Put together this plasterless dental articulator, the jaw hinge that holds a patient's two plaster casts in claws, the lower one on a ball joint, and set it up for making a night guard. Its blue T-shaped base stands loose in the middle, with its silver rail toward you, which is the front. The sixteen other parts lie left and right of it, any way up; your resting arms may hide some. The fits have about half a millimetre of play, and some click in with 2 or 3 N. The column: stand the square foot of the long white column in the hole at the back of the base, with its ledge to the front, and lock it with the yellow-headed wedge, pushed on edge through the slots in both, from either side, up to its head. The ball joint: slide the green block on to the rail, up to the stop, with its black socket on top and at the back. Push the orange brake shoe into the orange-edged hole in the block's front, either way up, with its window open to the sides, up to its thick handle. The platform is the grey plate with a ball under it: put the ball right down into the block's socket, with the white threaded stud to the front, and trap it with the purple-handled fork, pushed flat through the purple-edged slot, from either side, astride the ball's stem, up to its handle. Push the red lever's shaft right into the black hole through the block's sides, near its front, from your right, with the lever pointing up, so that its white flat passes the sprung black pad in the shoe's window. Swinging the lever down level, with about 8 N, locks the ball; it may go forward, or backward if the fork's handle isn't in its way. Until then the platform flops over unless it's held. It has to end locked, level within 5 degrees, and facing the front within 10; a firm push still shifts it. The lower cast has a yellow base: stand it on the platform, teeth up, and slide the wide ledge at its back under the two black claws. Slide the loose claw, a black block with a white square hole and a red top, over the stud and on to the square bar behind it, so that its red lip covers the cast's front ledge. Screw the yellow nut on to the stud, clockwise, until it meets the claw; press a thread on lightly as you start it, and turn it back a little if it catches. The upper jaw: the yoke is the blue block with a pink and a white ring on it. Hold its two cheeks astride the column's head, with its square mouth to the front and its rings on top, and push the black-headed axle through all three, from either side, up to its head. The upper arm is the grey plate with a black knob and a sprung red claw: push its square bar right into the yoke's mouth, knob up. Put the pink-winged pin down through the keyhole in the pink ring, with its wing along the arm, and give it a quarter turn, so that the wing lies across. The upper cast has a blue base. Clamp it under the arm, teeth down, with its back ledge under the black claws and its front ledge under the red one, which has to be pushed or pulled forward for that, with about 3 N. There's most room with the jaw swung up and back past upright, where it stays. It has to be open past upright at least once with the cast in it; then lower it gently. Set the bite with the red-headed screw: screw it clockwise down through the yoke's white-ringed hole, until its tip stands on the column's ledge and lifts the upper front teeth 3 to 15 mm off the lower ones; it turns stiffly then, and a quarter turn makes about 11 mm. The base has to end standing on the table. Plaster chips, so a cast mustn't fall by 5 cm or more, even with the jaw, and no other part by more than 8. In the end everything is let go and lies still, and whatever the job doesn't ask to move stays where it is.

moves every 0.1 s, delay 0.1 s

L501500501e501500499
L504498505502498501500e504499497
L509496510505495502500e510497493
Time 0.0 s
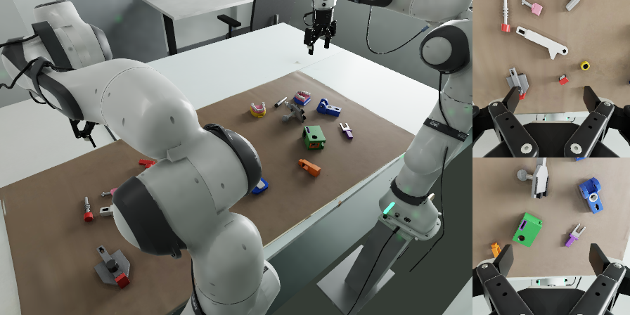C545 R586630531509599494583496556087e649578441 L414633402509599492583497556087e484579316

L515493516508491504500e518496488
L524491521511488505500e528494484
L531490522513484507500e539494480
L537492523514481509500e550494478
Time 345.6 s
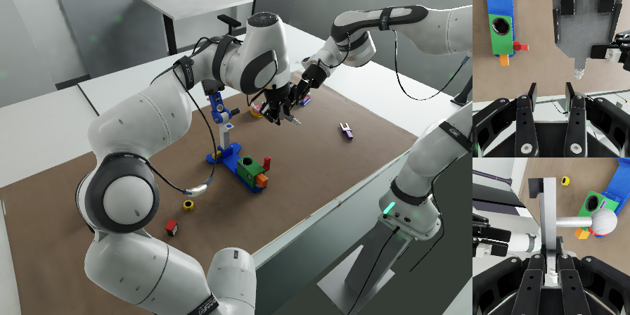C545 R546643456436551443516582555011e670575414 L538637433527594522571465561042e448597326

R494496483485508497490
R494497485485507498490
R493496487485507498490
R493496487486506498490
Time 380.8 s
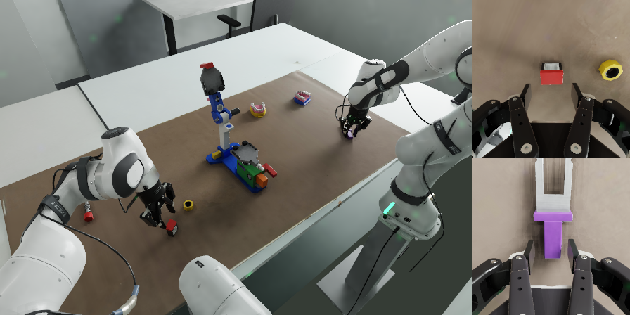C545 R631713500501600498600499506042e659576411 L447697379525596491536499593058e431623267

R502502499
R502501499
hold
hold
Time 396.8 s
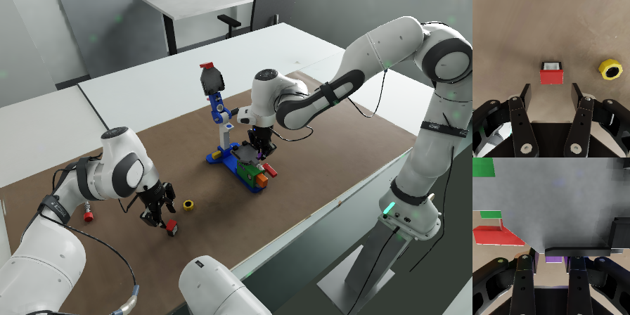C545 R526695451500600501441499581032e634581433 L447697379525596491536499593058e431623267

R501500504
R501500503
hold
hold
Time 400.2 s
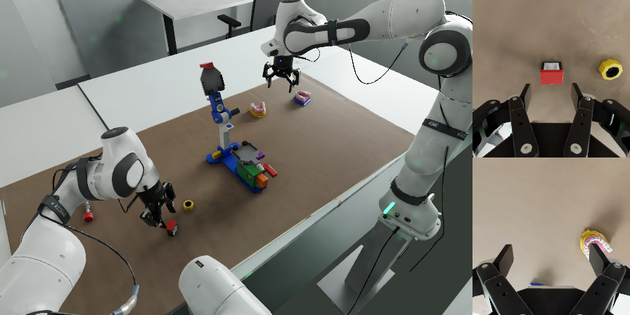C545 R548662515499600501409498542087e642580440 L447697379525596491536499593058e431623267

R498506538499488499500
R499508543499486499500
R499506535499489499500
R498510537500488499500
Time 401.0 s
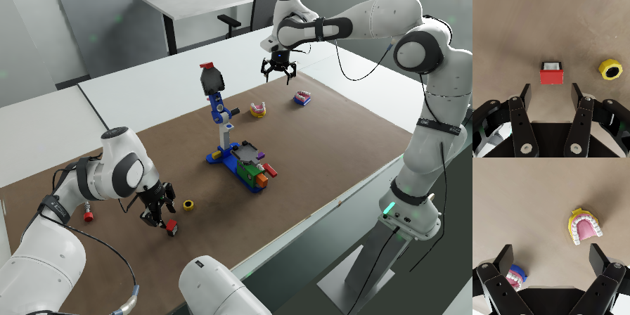C545 R548668537498600501403498524087e635586453 L447697379525596491536499593058e431623267

R492519534500486499500
R490523537500484500500
R491518529500487500500
R487524526500486500500
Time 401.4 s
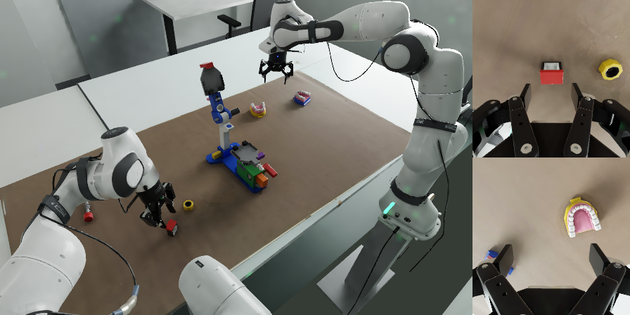C545 R546673546499600500401499513087e631592460 L447697379525596491536499593058e431623267

R483529523500485500500
R479534522500483500500
R482526517501487501500
R478529511501487501500
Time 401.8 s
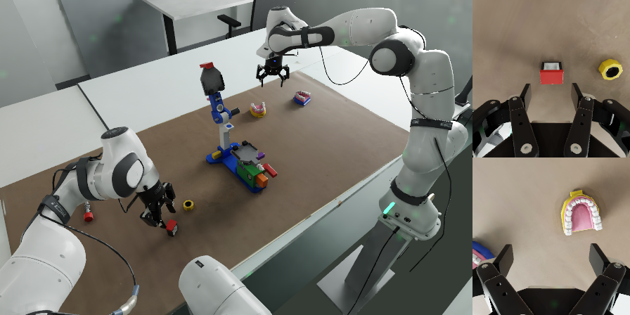C545 R544682552500600499400500502087e627598466 L447697379525596491536499593058e431623267

R476530506501487501500
R475530502501486501500
R478525501501488501500
R480522499502491501500
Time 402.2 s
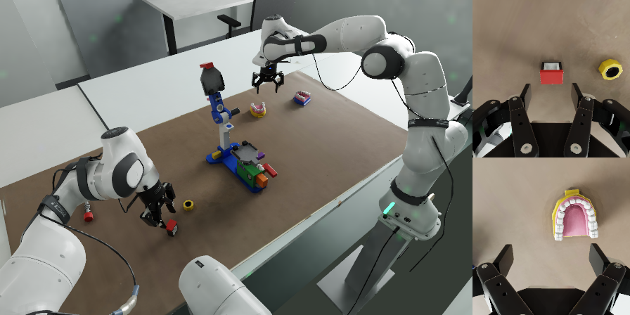C545 R539692554499600498400499492087e624604470 L447697379525596491536499593058e431623267

R482518498502493501500
R484514497502494501500
R486511496501495501500
R488509497501496501500
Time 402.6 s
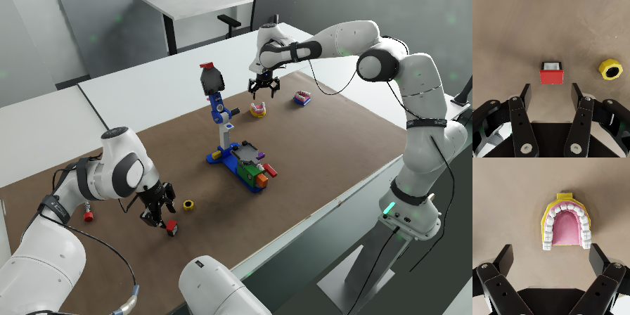C545 R535698552499600499401499488087e621607472 L447697379525596491536499593058e431623267

R489508498501496501500
R489507498502496501500
R489507498502497501500
R489508497501497500500
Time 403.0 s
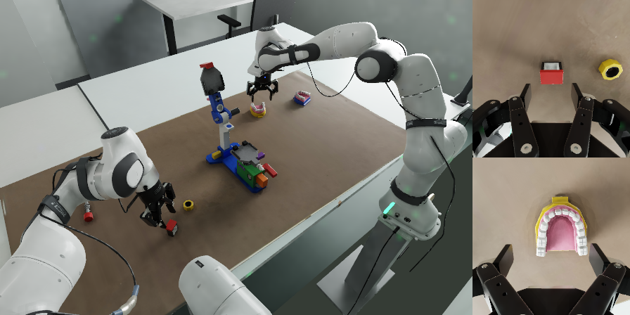C545 R533701551499600499401499487087e620608472 L447697379525596491536499593058e431623267

R491507497
R492505499
R493502500
R494500501
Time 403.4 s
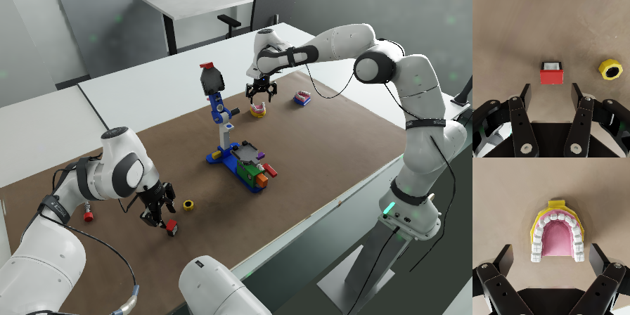C545 R532703550499600498401499486087e619609472 L447697379525596491536499593058e431623267

R494500501
R494500501
R495500500
R496501500
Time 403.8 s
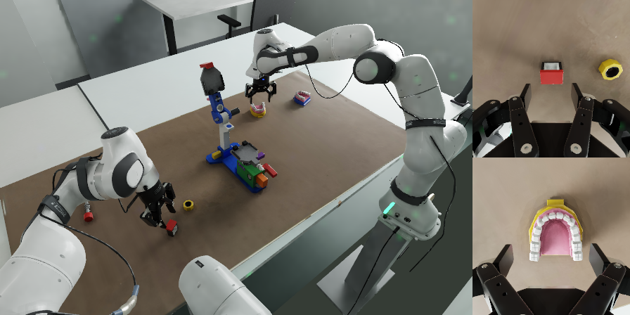C545 R531702551500600499401499486087e619609472 L447697379525596491536499593058e431623267

R498501501
hold
hold
hold
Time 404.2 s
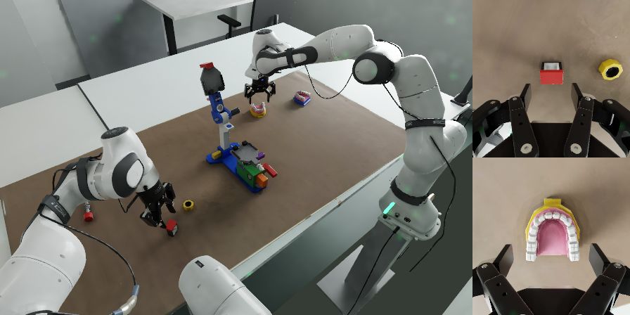C545 R530703551499600499401499485087e619610472 L447697379525596491536499593058e431623267

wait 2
R501507500
R501515500
R501514500
R501517499500501500500
R502517499
R503515498
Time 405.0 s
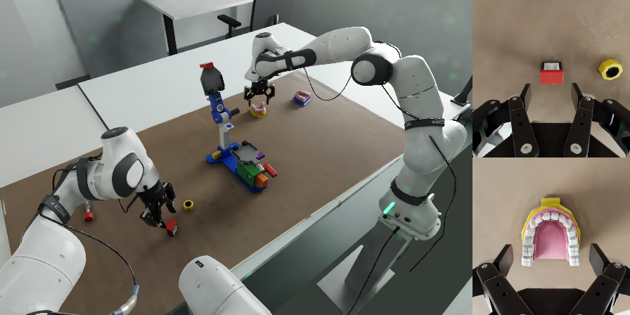C545 R530707551499600499401499485087e618611473 L447697379525596491536499593058e431623267

R504512498
R504510497
R504509497
R505507497
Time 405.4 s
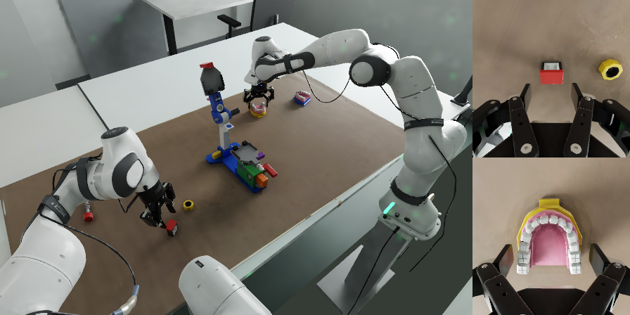C545 R529710551499600499401498485087e618613474 L447697379525596491536499593058e431623267

R505508498
R505509498
R505509498
R505507498
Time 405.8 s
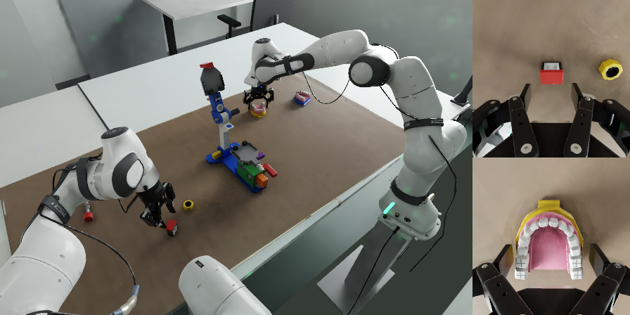C545 R529712551498600499401498484087e617613474 L447697379525596491536499593058e431623267

R505504498
R505502498
R505501498
R505500498
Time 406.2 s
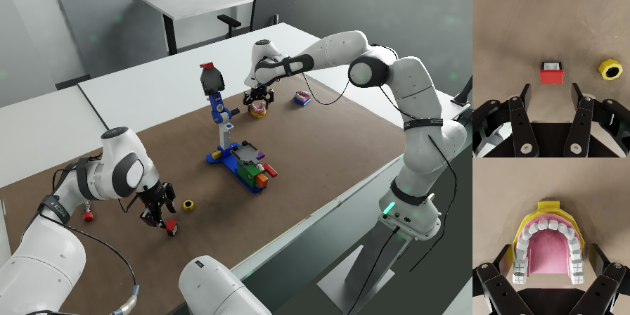C545 R529714551498600499401498484087e617614474 L447697379525596491536499593058e431623267

R505499498
R504498499
R504497499
R503496499
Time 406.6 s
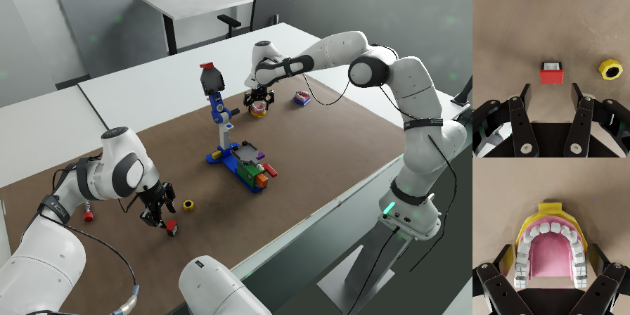C545 R530715551499600499401499486087e617614474 L447697379525596491536499593058e431623267

R502497499
R501498499
hold
hold
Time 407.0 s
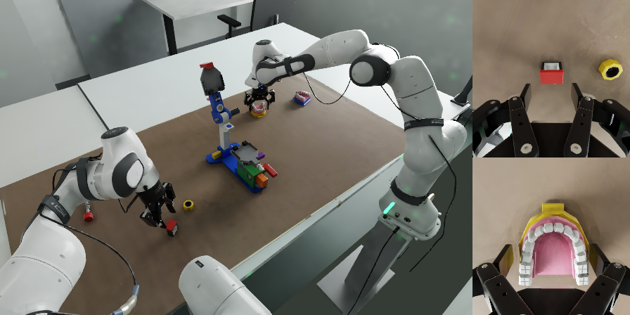C545 R531713551499600500401499486087e618613474 L447697379525596491536499593058e431623267

hold
hold
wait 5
R498501500500500501460
R498501500500500501460
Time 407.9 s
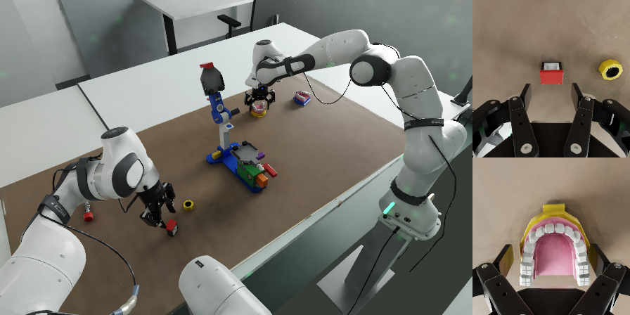C545 R531714551499600500401499486087e618612474 L447697379525596491536499593058e431623267

R499501500500500500460
R500502499500500500460
R500502499500500500460
R500501499500500500460
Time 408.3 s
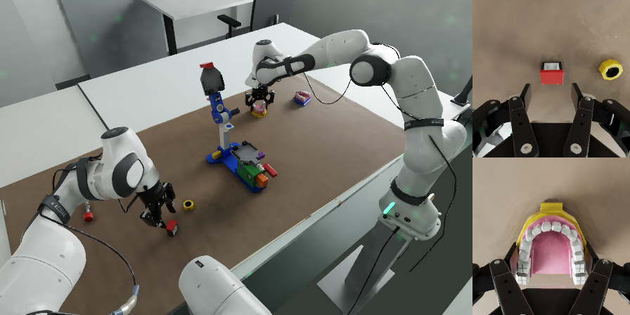C545 R530713551499600500401499486073e618612474 L447697379525596491536499593058e431623267

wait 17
R500496499
R500491499
R500479499
R500466499
R509457485
R519449473500499500490
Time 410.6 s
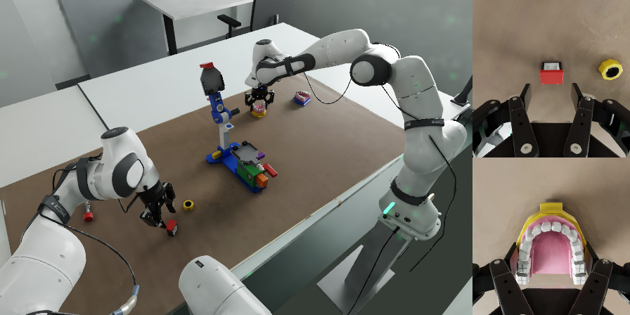C545 R530712550498600500401499486073e619611473 L447697379525596491536499593058e431623267

R524449463500497500490
R527452456499496500490
R526456455499496500490
R519466467499497501490
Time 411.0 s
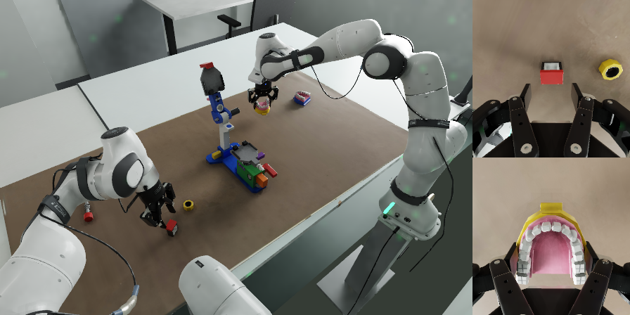C545 R534702540500600500401500483073e623601467 L447697379525596491536499593058e431623267

R515469468499497502490
R511470467499497503490
R509468463499496503490
R507471471499497503490
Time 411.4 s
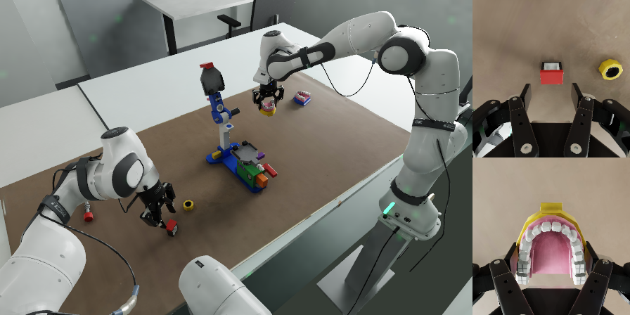C545 R539696530502600501402502479073e629592459 L447697379525596491536499593058e431623267

R506468469499497503490
R505467466499497504490
R503466461498497504490
R502470469499497504490
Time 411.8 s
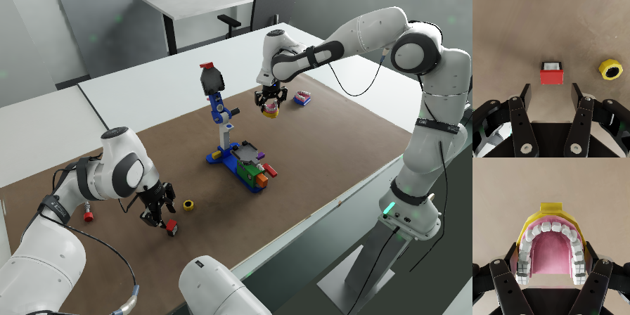C545 R540692521502600501403502476073e632588453 L447697379525596491536499593058e431623267

R502469467499497503490
R501468465499497503490
R499467459498497503490
R499470467498498503490
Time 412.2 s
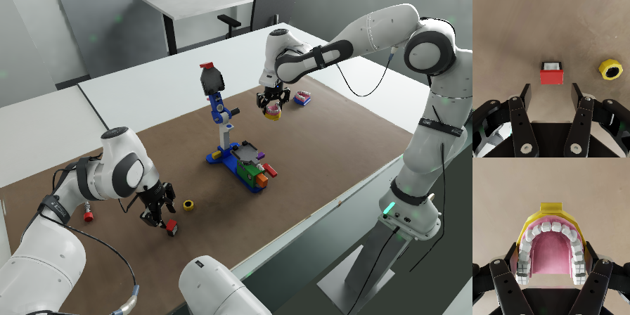C545 R541687511502600501404502473073e636583446 L447697379525596491536499593058e431623267

R499469465498498503490
R499468462498498503490
R499467457498497502490
R499470465498498502490
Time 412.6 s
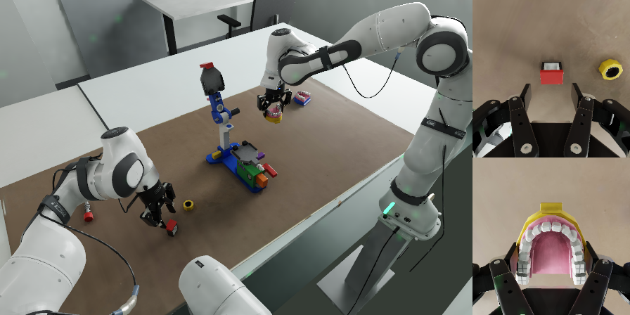C545 R541682499501600501405501469073e640580439 L447697379525596491536499593058e431623267

R498469463498498502490
R497469461498498503490
R496468456498498503490
R497471464498498502490
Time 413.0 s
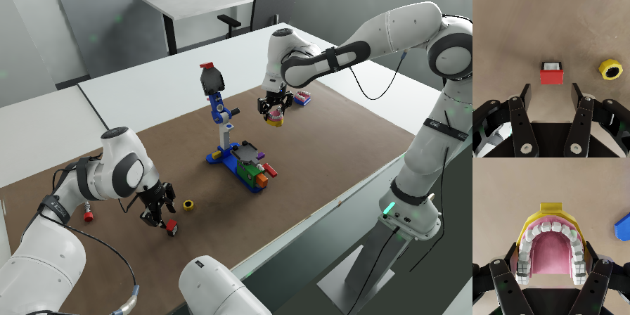C545 R540678488501600502406501466073e643578433 L447697379525596491536499593058e431623267

R497471462498498502490
R496470460498498502490
R495470455497497502490
R495472463497498503490
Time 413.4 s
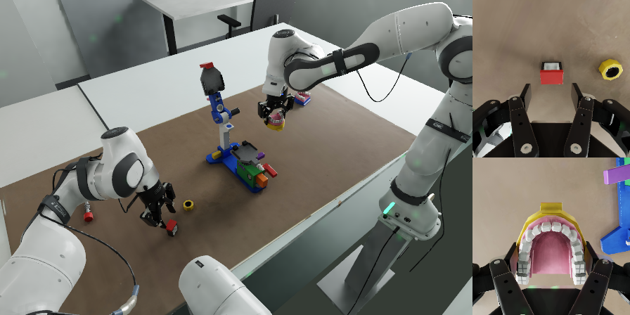C545 R539675479501600502407502463073e645577429 L447697379525596491536499593058e431623267

R495472461497498503490
R495472459497497503490
R494472454497497502490
R495474462498498502490
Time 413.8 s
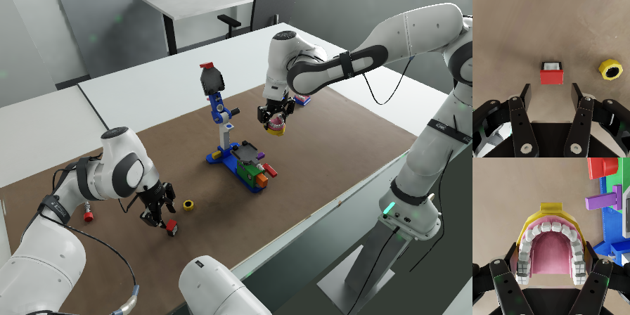C545 R538672466501600502409501460073e648576424 L447697379525596491536499593058e431623267

R494474460498497502490
R493475458497497502490
R491475453497496502490
R493476462497497502490
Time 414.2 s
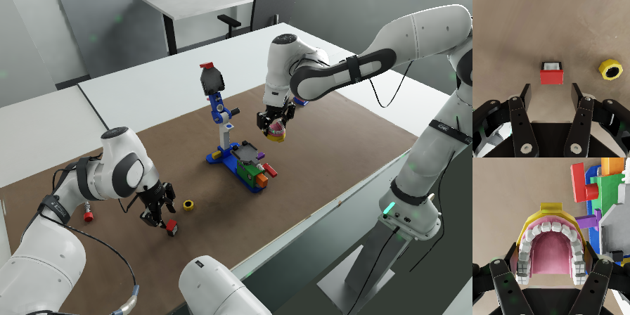C545 R536670456501600503410502457073e649576421 L447697379525596491536499593058e431623267

R490477460497497502490
R487478459496496502490
R484479453496495502490
R485479462496496502490
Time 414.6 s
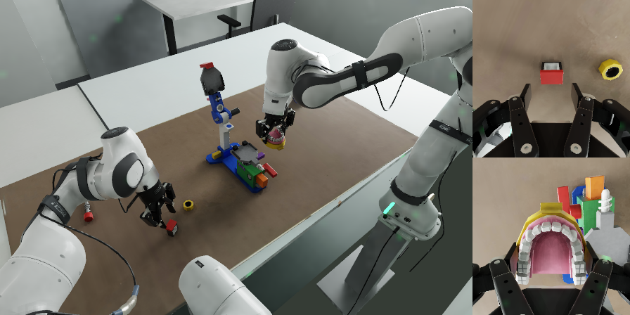C545 R534669444501600503412502453073e650576419 L447697379525596491536499593058e431623267

R477487466496495502490
R470494471496493502490
R464500474496493502490
R465499481496494501490
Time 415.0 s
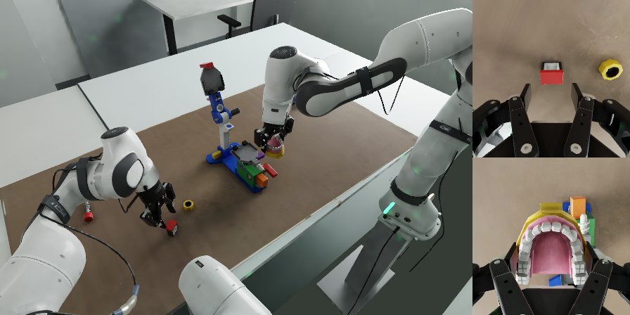C545 R531669433500600503415502448073e648576419 L447697379525596491536499593058e431623267

R466501493497495501490
R467500502497497501490
R469500507498497502490
R471498507498498502490
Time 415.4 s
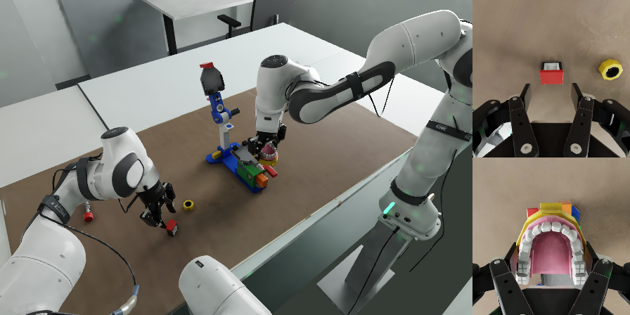C545 R526674430501600501417501444073e643577423 L447697379525596491536499593058e431623267

R474495506499498502490
R477492506
R478491507
R479490507
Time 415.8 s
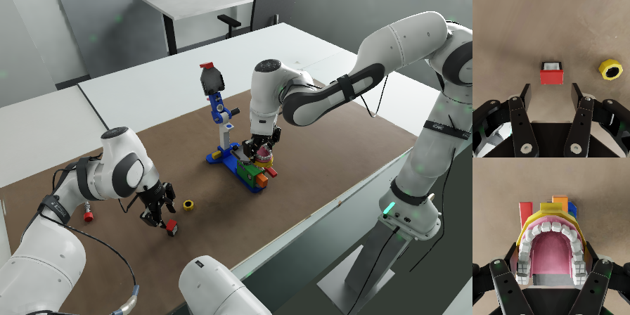C545 R523678432501600501418501443073e639579426 L447697379525596491536499593058e431623267

R480491508
R480491508
R481490507
R483488506
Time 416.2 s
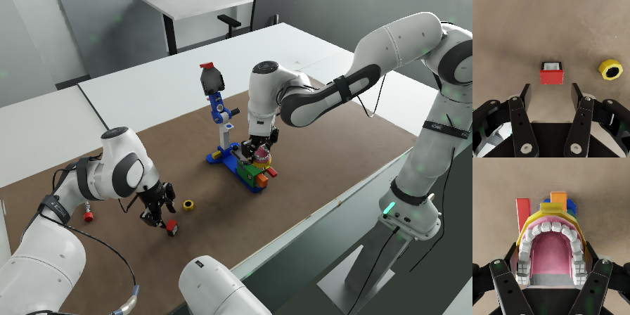C545 R521680433501600501418501442073e637579427 L447697379525596491536499593058e431623267

R484486505
R485485505
R485485505
R485485505
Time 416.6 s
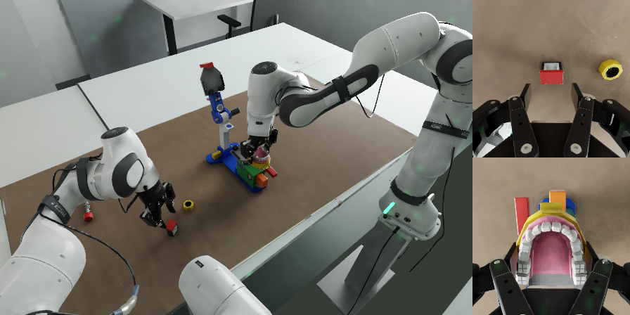C545 R520680433500600501418501442073e636580428 L447697379525596491536499593058e431623267

R487487505
R491491503
R496495500
R499498499
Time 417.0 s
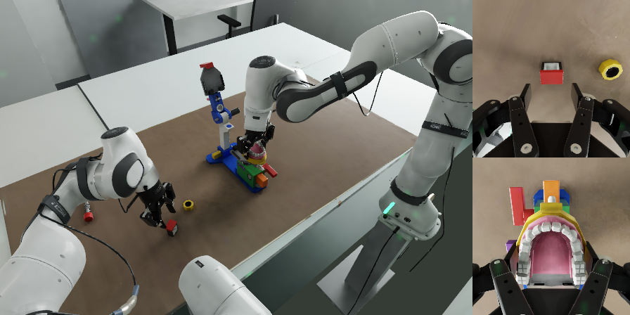C545 R517677435498600500418499443073e635580429 L447697379525596491536499593058e431623267

hold
R502500499
R502500500
R502500501
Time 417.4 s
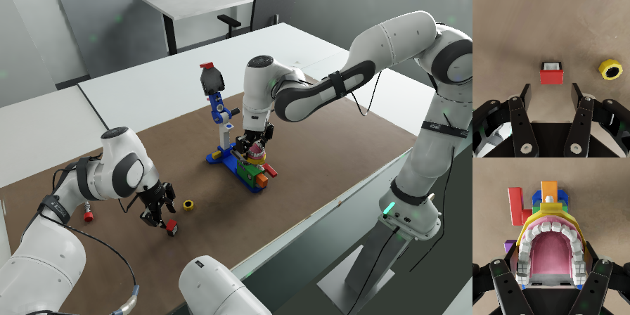C545 R517676434499600500418499443073e634580429 L447697379525596491536499593058e431623267

R502500501
R502500501
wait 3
R502501500
R502503500
R502505500
R501506500499500500490
R500506500
R499507500
R498507500
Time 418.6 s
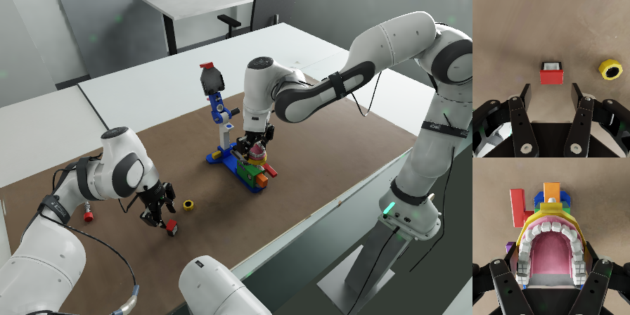C545 R517677434500600500418500443073e634580429 L447697379525596491536499593058e431623267

R498507500
R496506500
R496506500
R495506500
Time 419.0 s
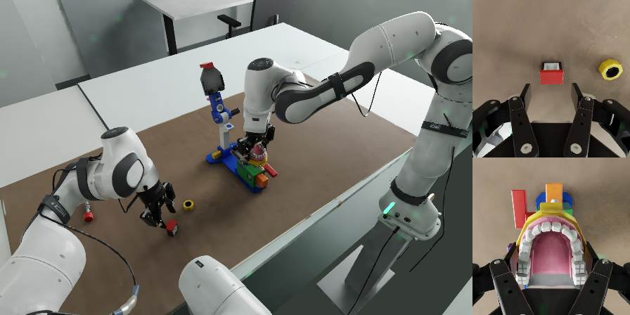C545 R518678434500600500418500443073e634580429 L447697379525596491536499593058e431623267

R495507499
R494506500
R493506501
R493505502
